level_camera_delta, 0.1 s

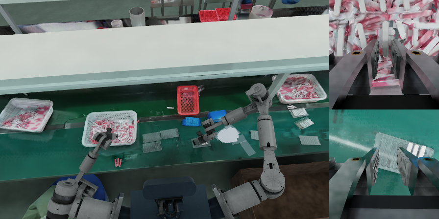R 206 1231 583, -8 93 35, 92 -7 39, 25. L -372 1253 631, 1 90 45, 100 0 -2, 16. Camera 1295, -1 83 56, 100 1 0

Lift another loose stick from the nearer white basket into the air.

R488493499501492499502 L500501499500500500492
